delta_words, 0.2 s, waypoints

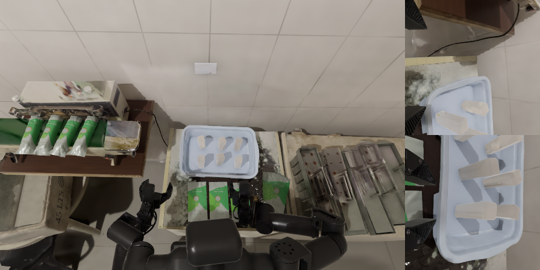R 185 1216 323, 1 67 74, 100 2 -2, 51. L -221 1108 309, 10 57 81, 99 3 -14, 103. Camera 1340, 0 89 46, 100 0 0

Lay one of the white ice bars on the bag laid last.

R right 6 up 11 away 26 tipaway 12 cw 2 tipright 1 open 15
